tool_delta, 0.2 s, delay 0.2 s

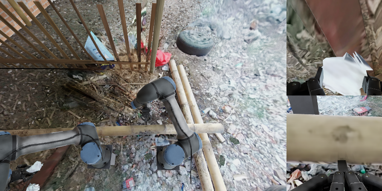R 59 1298 411, 3 50 -87, -100 0 -3, 1. L -849 1211 3, 29 91 31, -74 1 67, 58. Camera 1445, 2 87 50, 100 -2 0

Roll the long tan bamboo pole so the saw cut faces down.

R499500500500499500499 L500500500500500500459
